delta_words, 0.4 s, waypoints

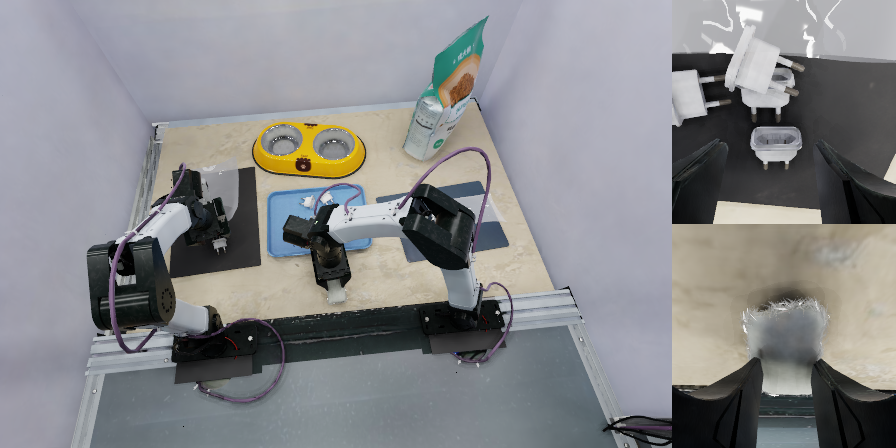R -21 870 305, 1 100 -2, 98 -1 20, 34. L -351 848 439, -11 92 39, 95 -1 30, 61. Camera 889, -2 87 49, 100 2 0

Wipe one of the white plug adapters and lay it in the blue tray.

R up 39 tipaway 2 tipleft 6 close 34 L right 4 down 20 near 5 tipnear 4 tipright 1 close 1
